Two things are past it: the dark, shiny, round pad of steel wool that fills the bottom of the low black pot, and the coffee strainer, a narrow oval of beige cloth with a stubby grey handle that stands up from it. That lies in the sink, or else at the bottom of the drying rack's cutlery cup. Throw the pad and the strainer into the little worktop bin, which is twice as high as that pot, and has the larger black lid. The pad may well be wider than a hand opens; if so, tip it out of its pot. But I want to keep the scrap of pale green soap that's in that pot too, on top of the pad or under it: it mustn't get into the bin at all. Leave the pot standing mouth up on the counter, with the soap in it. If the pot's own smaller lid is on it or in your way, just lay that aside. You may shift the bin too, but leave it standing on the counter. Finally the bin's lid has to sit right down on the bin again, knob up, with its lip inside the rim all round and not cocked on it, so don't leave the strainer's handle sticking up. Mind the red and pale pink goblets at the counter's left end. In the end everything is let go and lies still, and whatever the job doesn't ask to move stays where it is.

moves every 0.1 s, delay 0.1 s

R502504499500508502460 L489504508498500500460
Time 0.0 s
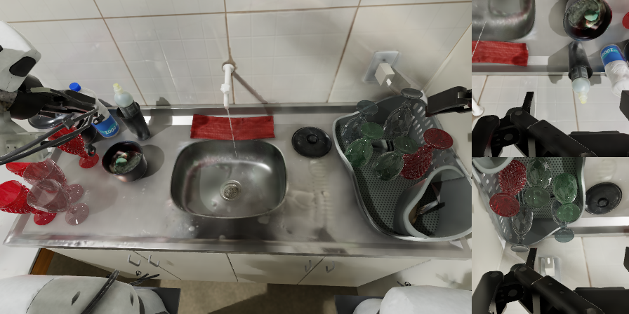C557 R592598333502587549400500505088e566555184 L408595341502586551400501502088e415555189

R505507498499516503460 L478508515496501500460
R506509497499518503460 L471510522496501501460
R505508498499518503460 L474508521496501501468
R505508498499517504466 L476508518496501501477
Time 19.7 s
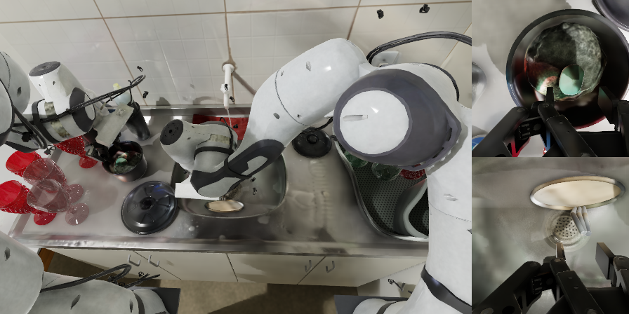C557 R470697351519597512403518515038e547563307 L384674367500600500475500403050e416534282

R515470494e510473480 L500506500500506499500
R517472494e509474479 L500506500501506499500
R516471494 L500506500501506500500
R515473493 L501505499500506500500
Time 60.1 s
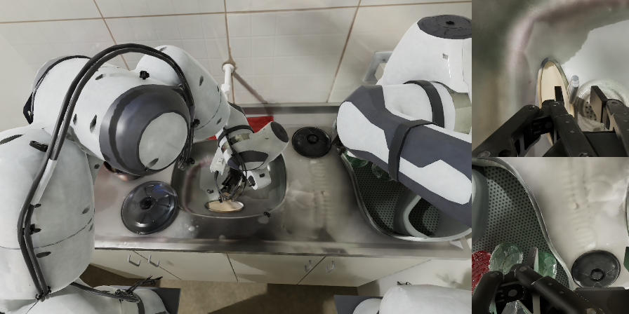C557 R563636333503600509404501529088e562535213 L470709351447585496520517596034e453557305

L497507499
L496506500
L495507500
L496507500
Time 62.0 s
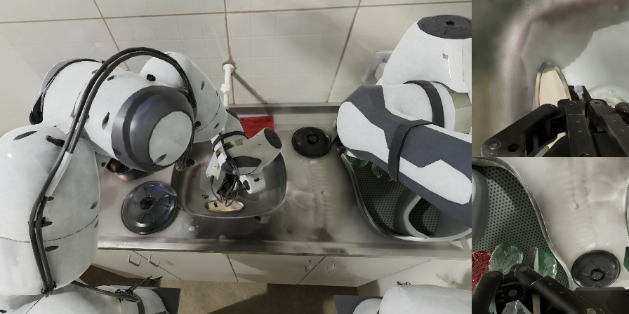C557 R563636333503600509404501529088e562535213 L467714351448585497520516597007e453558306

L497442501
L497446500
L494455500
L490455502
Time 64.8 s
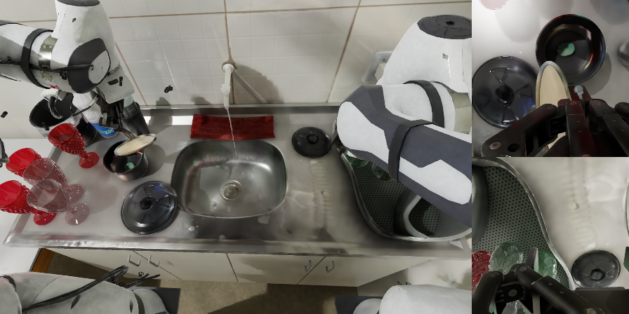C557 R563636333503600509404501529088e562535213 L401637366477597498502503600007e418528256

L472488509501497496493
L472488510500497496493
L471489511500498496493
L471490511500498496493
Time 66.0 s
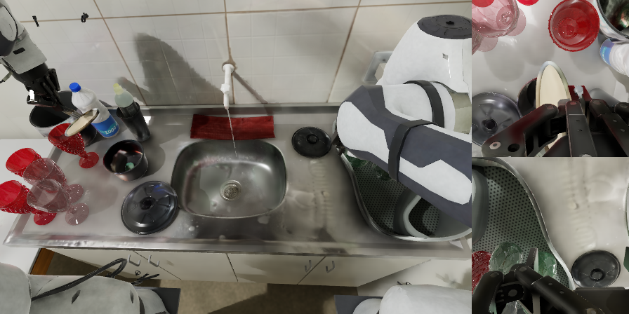C557 R563636333503600509404501529088e562535213 L362625376490600500493499600007e413530268

L469498512
L469498512
L468499512
L468499511
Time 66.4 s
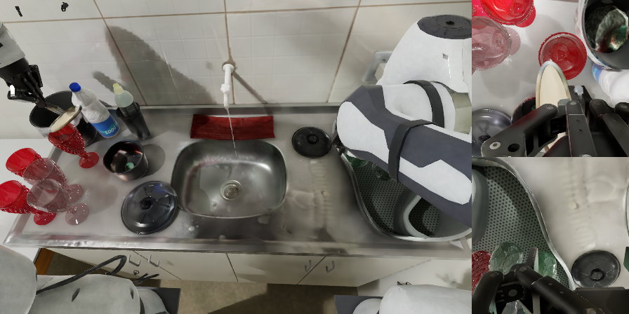C557 R563636333503600509404501529088e562535213 L348625380490600500493499600006e410532277

L469499513
L470499514
L470500517
L471501519
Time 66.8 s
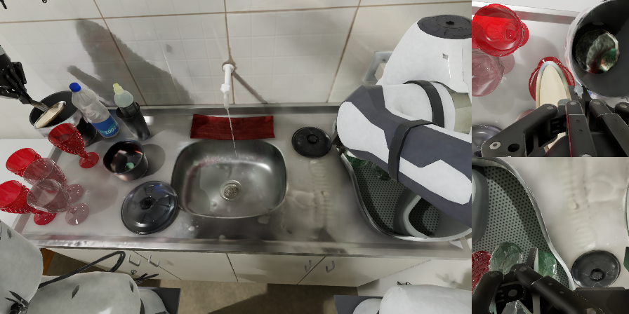C557 R563636333503600509404501529088e562535213 L335625384490600500493499600006e407537286

L474502523
L477503525
L482505529
L484505531
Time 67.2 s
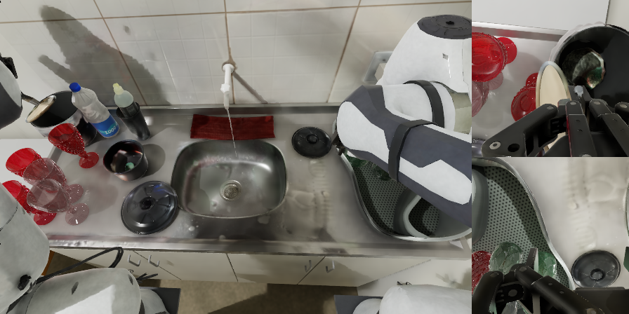C557 R563636333503600509404501529088e562535213 L324626393490600500493499600006e402545297

L488506530
L492505525
L495503520
L497500512
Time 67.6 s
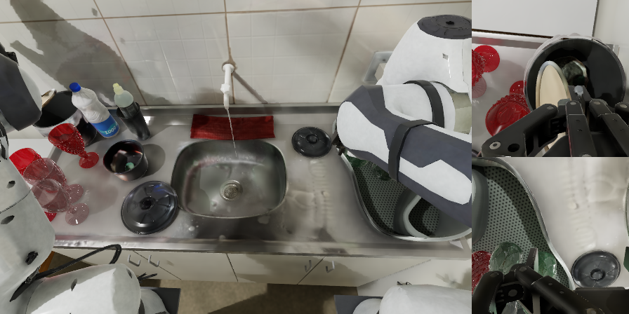C557 R563636333503600509404501529088e562535213 L318629403490600500493499600006e396555307

L497501510
L498502510
L498503511
L498503510
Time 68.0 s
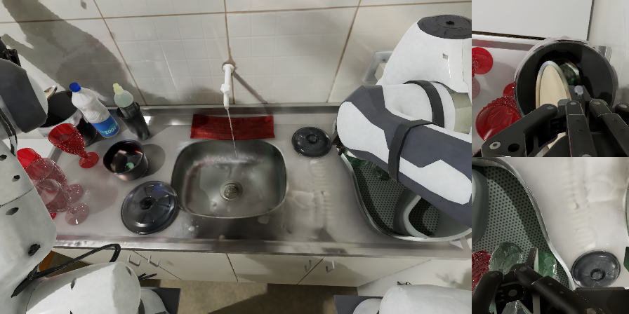C557 R563636333503600509404501529088e562535213 L317629407491600500493499600006e394560310

L498501508
L498501508
L498501508
L498502508
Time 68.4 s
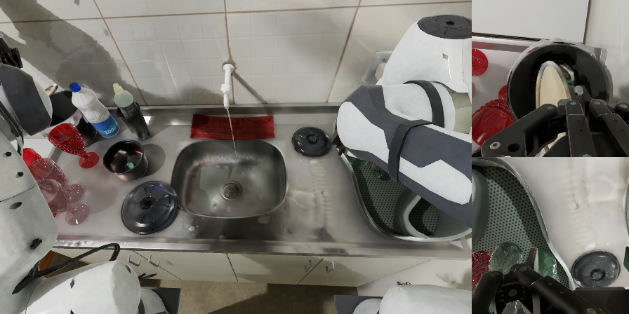C557 R563636333503600509404501529088e562535213 L316630410491600500493499600006e392564312

L500501505
L501500502
hold
hold
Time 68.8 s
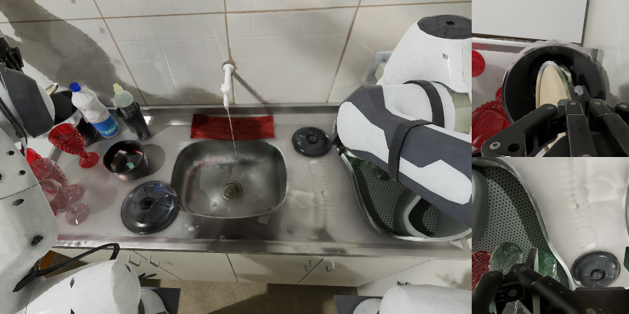C557 R563636333503600509404501529088e562535213 L315631412491600500493499600006e390567314

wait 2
L501513501
L500526501
L499535501
L499533501
L500529501
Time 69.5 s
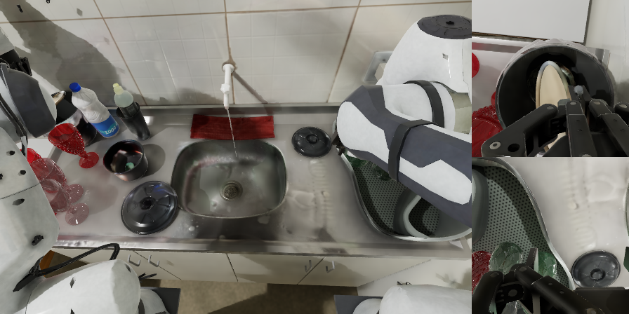C557 R563636333503600509404501529088e562535213 L316641412492600500493499600006e390568314

L499530501
L499529501
L499524501
L499517500
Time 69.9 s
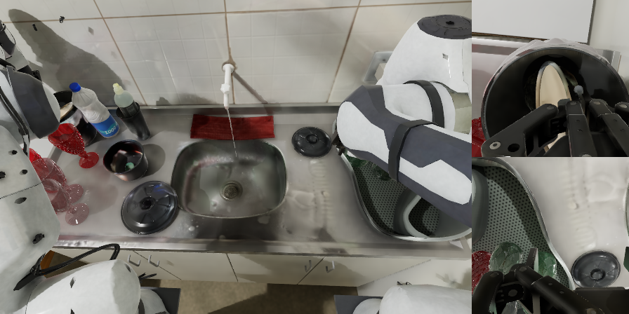C557 R563636333503600509404501529088e562535213 L316654412491600500493499600006e391569315

L498509500
L498508500
L499509501
L499511501
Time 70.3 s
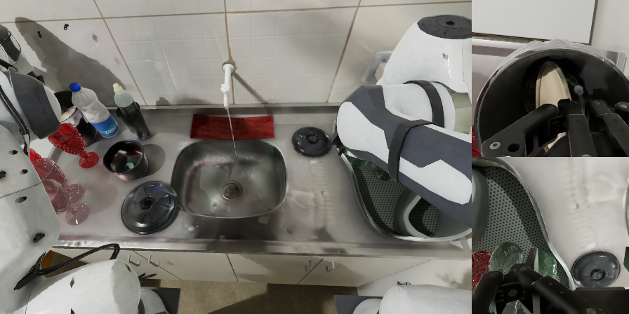C557 R563636333503600509404501529088e562535213 L316658412491600500493499600006e390570316

L499510501
L499507500
L499506500
L499507500
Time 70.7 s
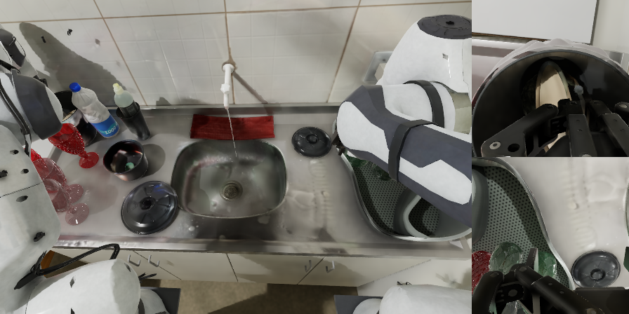C557 R563636333503600509404501529088e562535213 L316662412491600500493499600006e390571316

L499506501
L499504501500500501516
L499501501500500501516
L499500500500500500516
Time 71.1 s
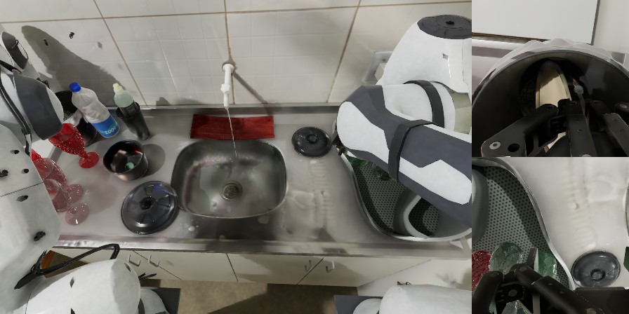C557 R563636333503600509404501529088e562535213 L316663412491600500493499600011e390572316

L499500500500500500508
hold
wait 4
L501479500
L502458499
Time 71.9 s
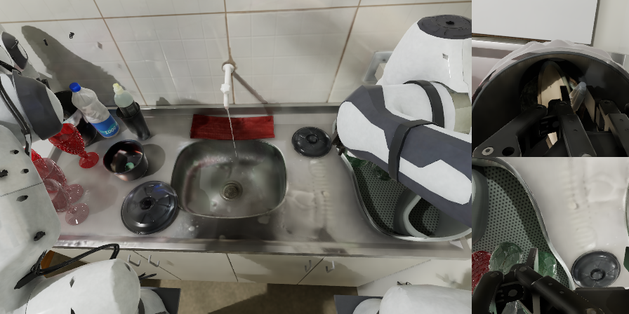C557 R563636333503600509404501529088e562535213 L315663412491600500493499600023e390571316

L505448492500498500521
L507457487500497500521
L509482478500492500519
L511494471500487499510
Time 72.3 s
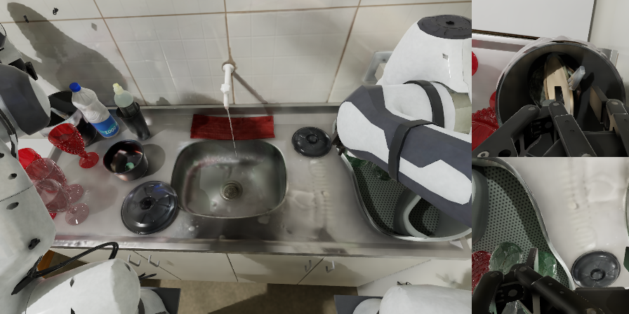C557 R563636333503600509404501529088e562535213 L317644409491600500488499599038e392562311

L511499466501486500500
L511498466501486500500
L515499467501486500500
L516499469501486500500
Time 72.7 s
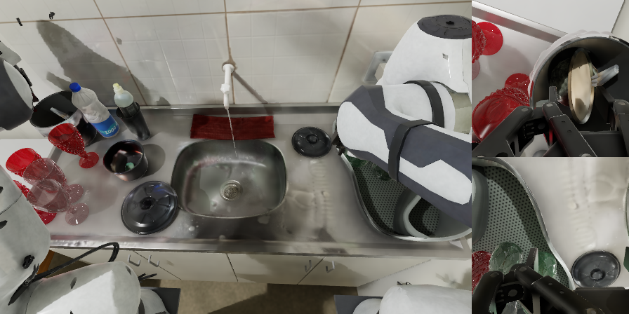C557 R563636333503600509404501529088e562535213 L322643396492600499468499595044e397551302

L519500471501486500500
L521500472501486500500
L524501474501486500500
L525501475501485500500
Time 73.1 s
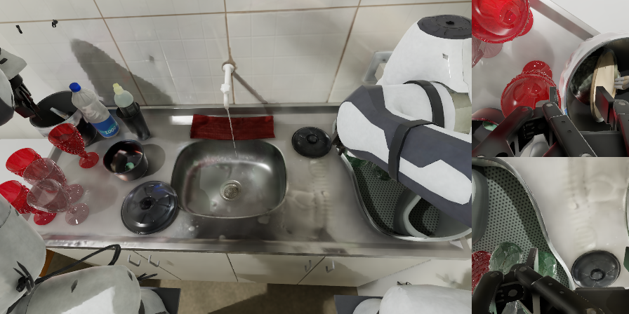C557 R563636333503600509404501529088e562535213 L331642385493600498448498585044e403542293

L526501476501486500500
L526502477501486500500
L527502477501486500500
L527502478501487500500
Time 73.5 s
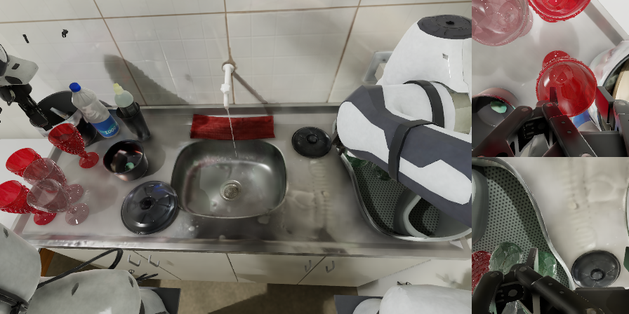C557 R563636333503600509404501529088e562535213 L342643376494600497431498572044e407535283

L527501478501486500500
L527502478501486500500
L527503478501486500500
L527504478501486500500
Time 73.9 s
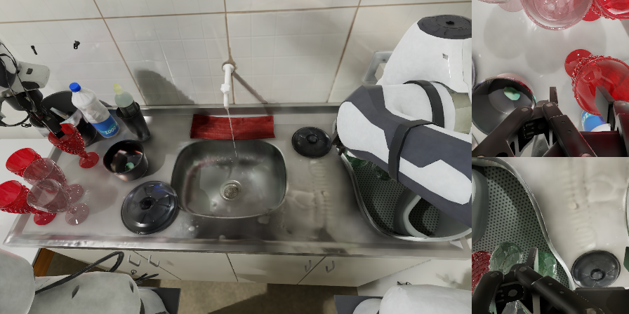C557 R563636333503600509404501529088e562535213 L354643368495600497417497556044e410531272

L527506478501486500500
L528507479501486500500
L528509479501486500500
L527510480501486499500
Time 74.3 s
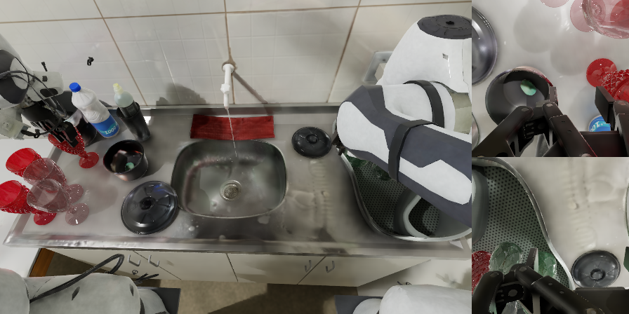C557 R563636333503600509404501529088e562535213 L365645359496600497407497537044e412529262

L526513481501486499500
L526514482501486500500
L526516482501486500500
L526517482501486500500
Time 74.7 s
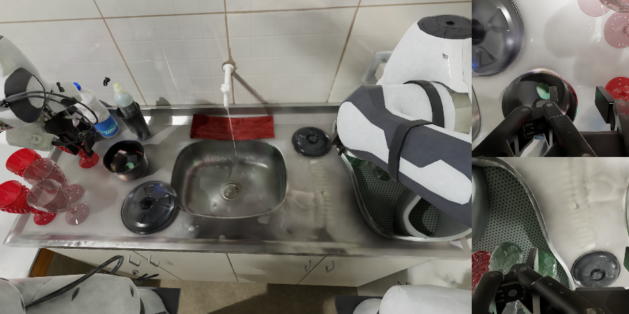C557 R563636333503600509404501529088e562535213 L376650352497600497401498516044e413528255

L525518482502486500500
L525519484502487500500
L525519483501487499500
L525518483501486499500
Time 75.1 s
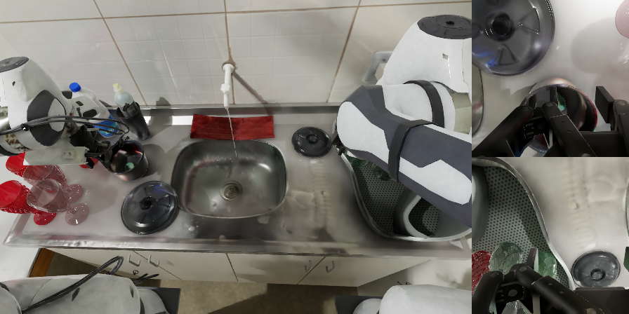C557 R563636333503600509404501529088e562535213 L387658346498600498400498495044e415528251

L526518484501486499500
L527518483501486499500
L526518484501486499500
L526518484502486499500
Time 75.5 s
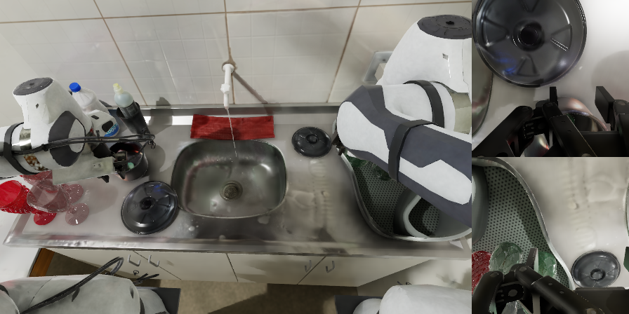C557 R563636333503600509404501529088e562535213 L397665339499600498403498474044e416528249

L516511490501492500500
L513509491501494500500
L514509491501491499500
L517512488501491499500
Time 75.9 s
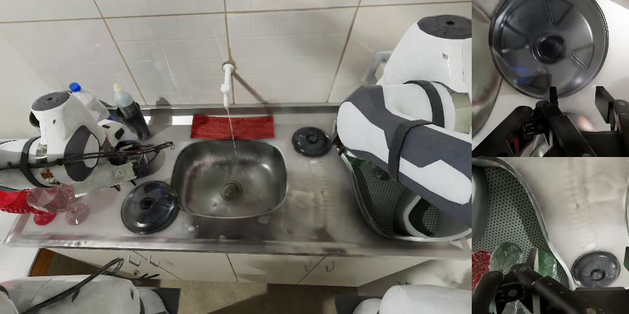C557 R563636333503600509404501529088e562535213 L404670336499600499408499461044e417528248

L511507492501495499500
L507504495500496500500
L508505495500496500500
L510507493500496499500
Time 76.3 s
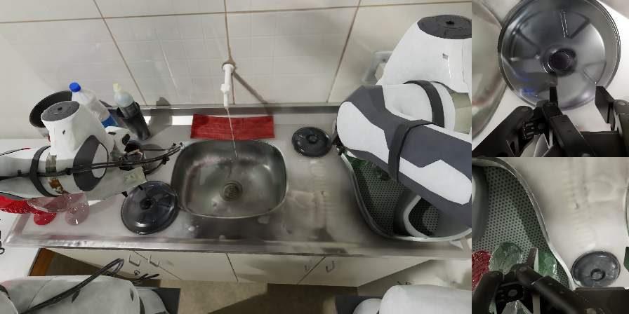C557 R563636333503600509404501529088e562535213 L408673333500600499412499453044e417528249

L508506495501496499500
L506505496501497499500
L507505496500497500500
L507505495500496500500
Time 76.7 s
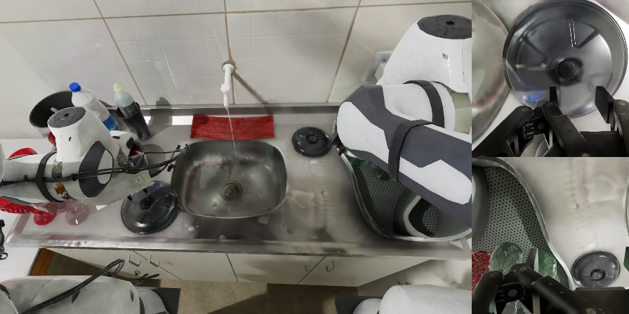C557 R563636333503600509404501529088e562535213 L411675331500600500414500449044e418528249

L506505496500497500500
L504503497
L502502499
hold
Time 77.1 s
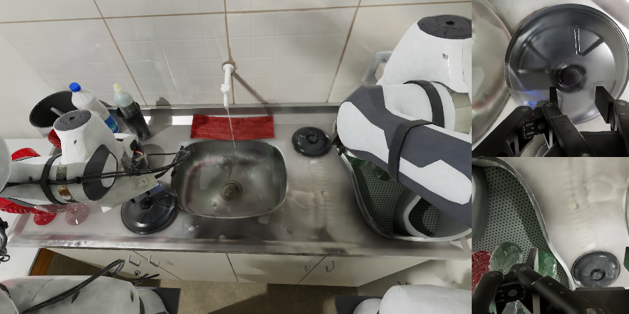C557 R563636333503600509404501529088e562535213 L412676330500600499415499447044e418527250

hold
hold
hold
hold
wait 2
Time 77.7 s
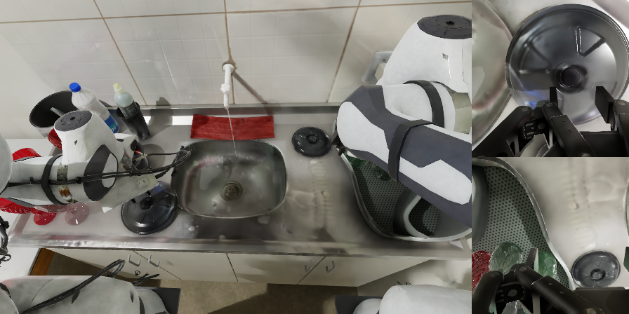C557 R563636333503600509404501529088e562535213 L413676330500600499416500446044e418527251

hold
L500511499
L500520499
L499522499
L499516501
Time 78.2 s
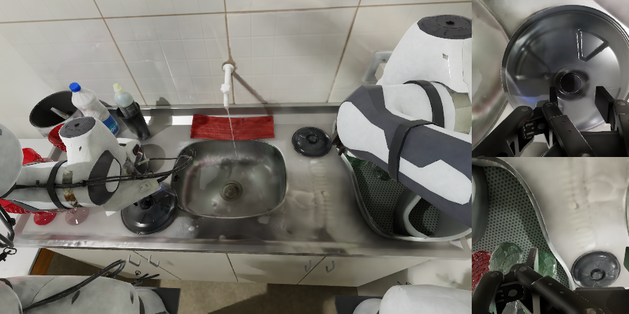C557 R563636333503600509404501529088e562535213 L413682330500600499416500446044e418528256

L499510501
L500510501
L500509501
L500507501
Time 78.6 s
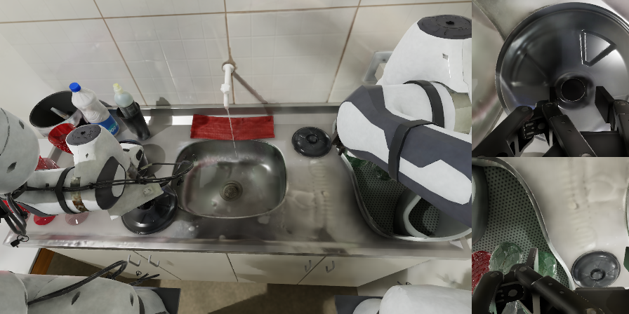C557 R563636333503600509404501529088e562535213 L412687330500600499416500446044e418529264

L500506501
L500506501501500500500
L500506501
L500505500
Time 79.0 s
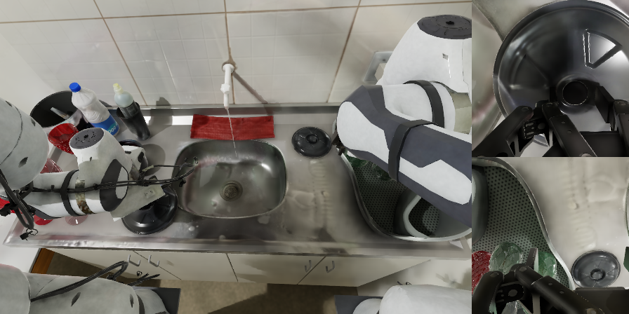C557 R563636333503600509404501529088e562535213 L412689330500600500416500446044e418529268

L500502500500500500460
L500502500500500500460
L500502499499500500460
L499502497499500500467
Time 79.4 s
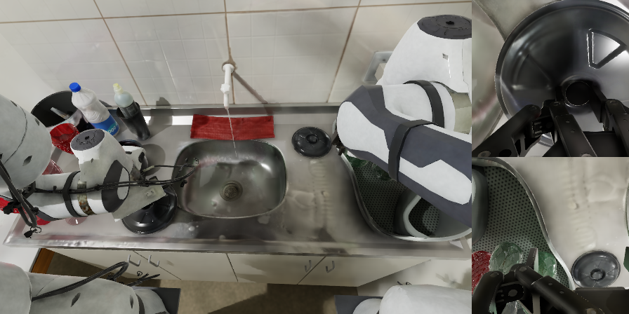C557 R563636333503600509404501529088e562535213 L412690330500600501416501446029e418530269

L500501497499500501474
L500501497499500501474
L500501497499500500474
L500501497
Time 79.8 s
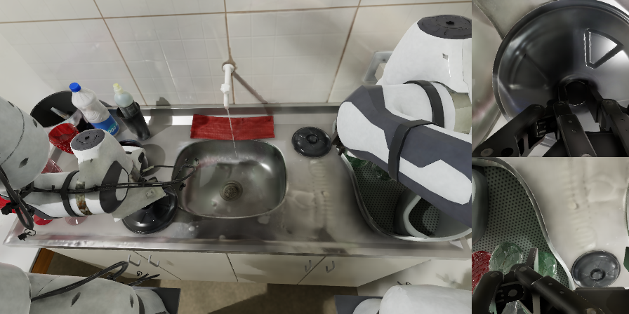C557 R563636333503600509404501529088e562535213 L412689330499600501416500446026e418530269

L500501498
L500501498
L500501498
L500501498
L500501498
L500501498
L500501498
L500479498
L500457498
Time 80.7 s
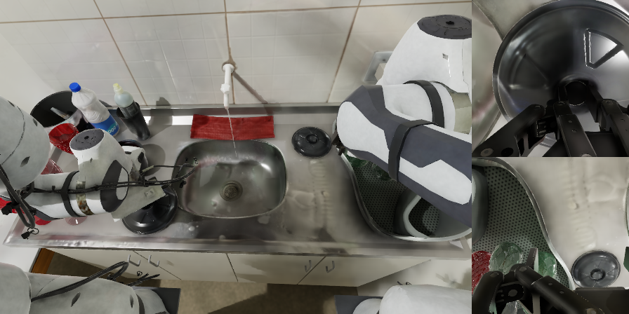C557 R563636333503600509404501529088e562535213 L412689330500600500416500446026e418529265

L499439502
L498442500
L498449502
L497448504
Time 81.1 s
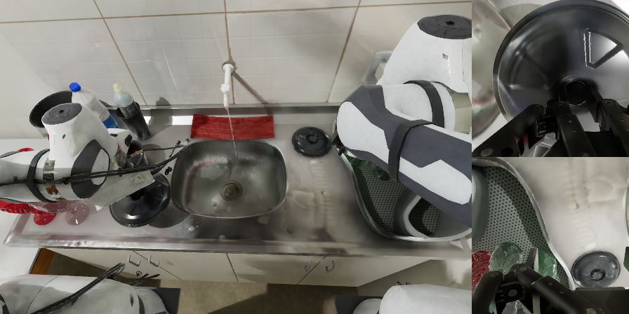C557 R563636333503600509404501529088e562535213 L412667330500600500416500446026e416529238

L490453506500501501490
L483460509500503501490e504506479
L475474514500505500490e505500499
L473480516500506500490
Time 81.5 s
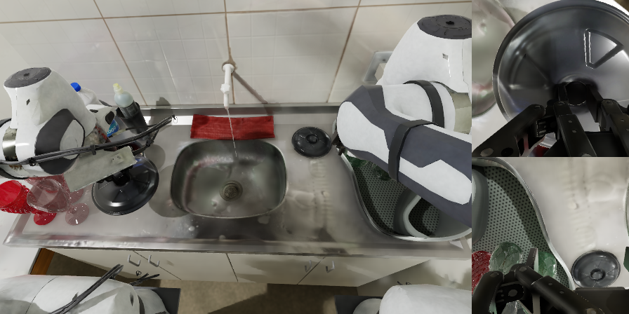C557 R563636333503600509404501529088e562535213 L407650332499600500414499449026e416532225

L471487516500507500490
L469489517500507500490
L467490517501506500490
L468490518501506500490
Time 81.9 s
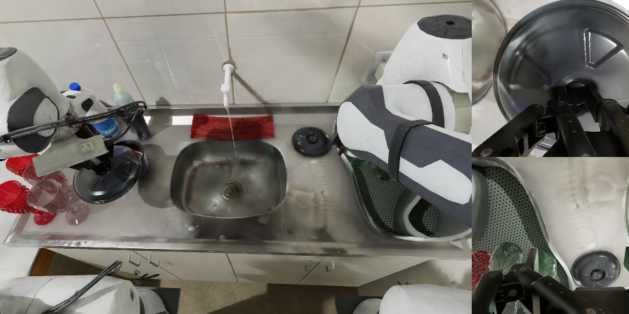C557 R563636333503600509404501529088e562535213 L395645338500600500409500458026e415530230

L469490518500506500490
L469490518500507500490
L469491518500507500490
L470491518501506500490
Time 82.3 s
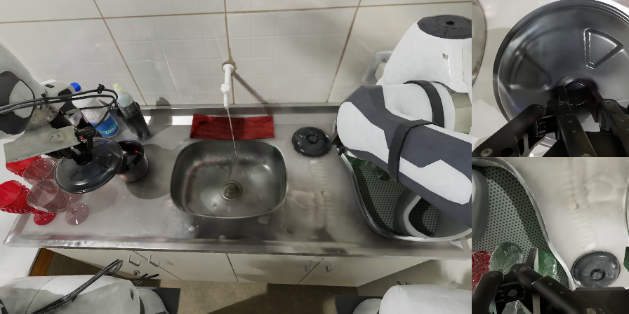C557 R563636333503600509404501529088e562535213 L382642344500600500406500467026e413529238

L470492519500506500490
L470492520500506500490
L471493521500506499490
L470494521501507499490
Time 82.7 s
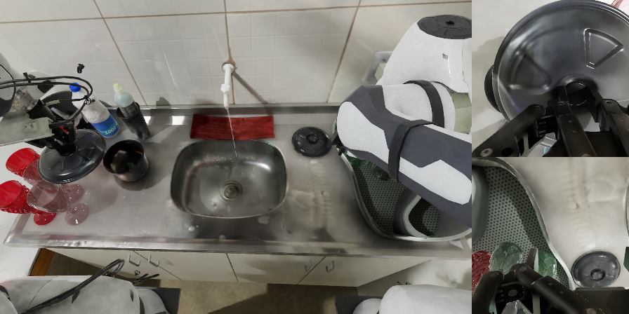C557 R563636333503600509404501529088e562535213 L369639351499600499403499476026e412528248

L470495521501507500490
L471495521500506500490
L472496523500506499490
L471496523500506499490
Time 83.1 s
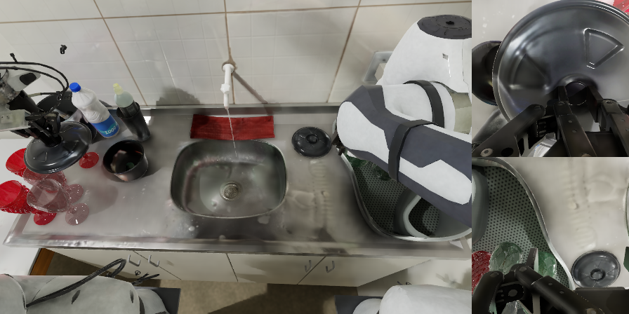C557 R563636333503600509404501529088e562535213 L356638358500600499401500486026e410529260

L471497523501507500490
L472497522501507500490
L471498522501506499490
L471498523500506499490
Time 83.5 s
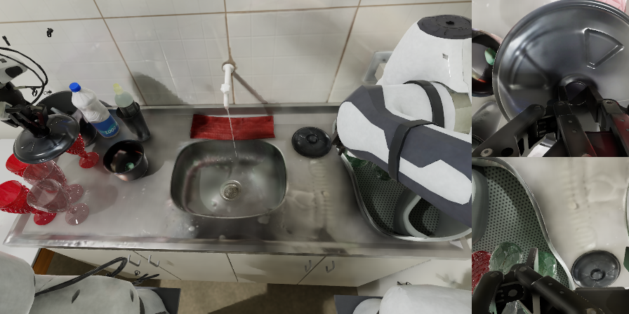C557 R563636333503600509404501529088e562535213 L344638366500600499400500496026e409532273

L471497524500506500490
L472497524500506500490
L474498525501507499490
L475499527501508499490
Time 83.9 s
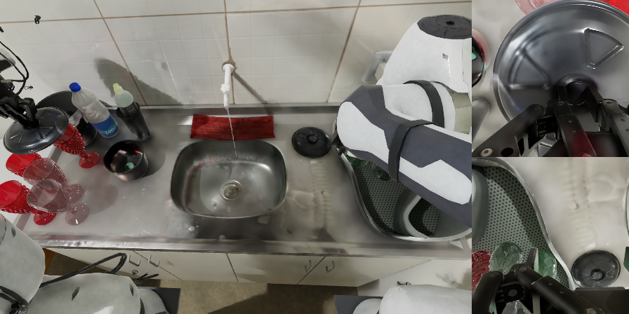C557 R563636333503600509404501529088e562535213 L332639375500600499400500505026e406538287

L479499531501506500490
L482499533500503500490
L487500535
L490501536
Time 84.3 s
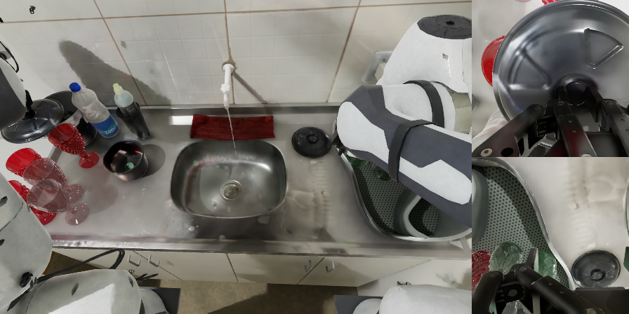C557 R563636333503600509404501529088e562535213 L324640386500600499401500513026e402546299

L495502533
L498501528
L499499522
L498497513
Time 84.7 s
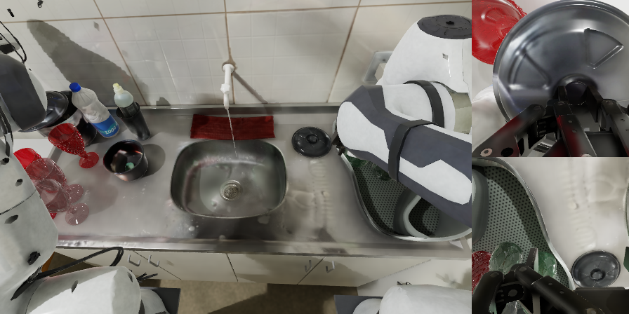C557 R563636333503600509404501529088e562535213 L322642399500600498401500513026e398555308

L499497510
L499498511
L499499513
L499499511
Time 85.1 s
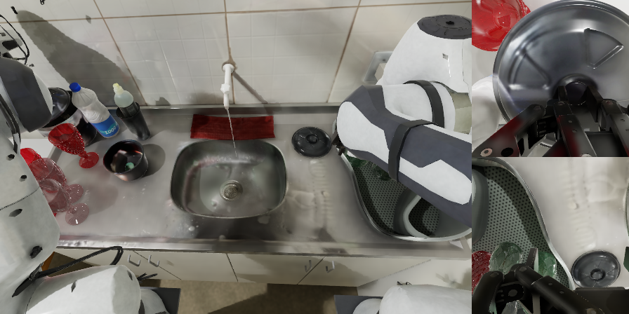C557 R563636333503600509404501529088e562535213 L322643403500600498401500513026e396559310

L499498509
L499497509
L499498509
L499498509
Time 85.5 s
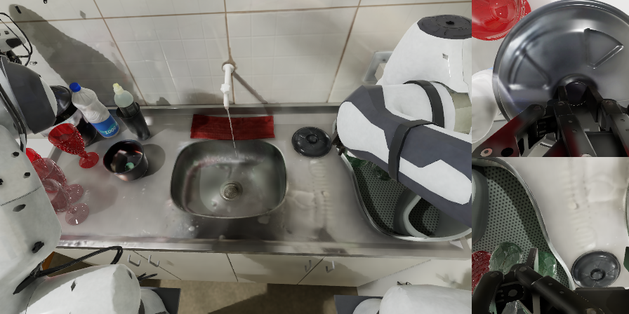C557 R563636333503600509404501529088e562535213 L321643406500600498401500513026e395562312

L499497506
L498496503
L498497501
L499497501
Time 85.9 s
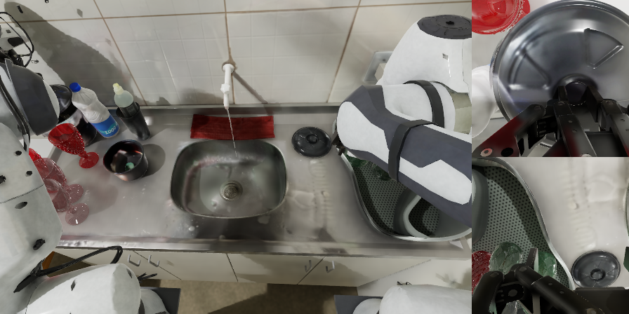C557 R563636333503600509404501529088e562535213 L321644408500600498401500513026e394564313

L500497502
L500497501
L499497501
hold
hold
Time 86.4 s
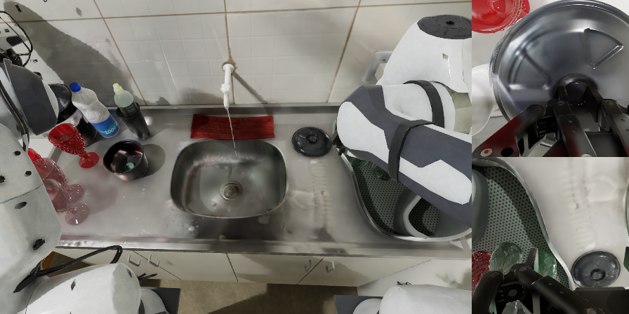C557 R563636333503600509404501529088e562535213 L321643408500600499401500513026e394564313

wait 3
L504506500
L508512500
L507511501
L506507500
